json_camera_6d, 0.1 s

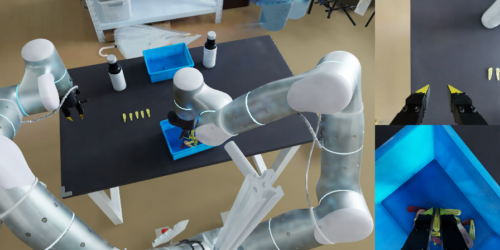R 3 45 1235, 0 53 85, 33 -80 50, 9. L -465 -35 1194, 0 54 84, 97 -21 13, 33. Camera 1091, 0 -53 -85
{"right": {"position": [0.003, 0.045, 1.235], "rotation": [-0.943, -0.283, 0.176, 0.333, -0.797, 0.504], "gripper": 0.009}, "left": {"position": [-0.465, -0.035, 1.194], "rotation": [-0.246, -0.815, 0.524, 0.969, -0.209, 0.130], "gripper": 0.033}}

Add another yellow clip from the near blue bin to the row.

{"right": {"position": [0.004, 0.043, 1.229], "rotation": [-0.942, -0.285, 0.179, 0.336, -0.794, 0.507], "gripper": 0.003}, "left": {"position": [-0.465, -0.035, 1.194], "rotation": [-0.246, -0.816, 0.524, 0.969, -0.209, 0.130], "gripper": 0.034}}
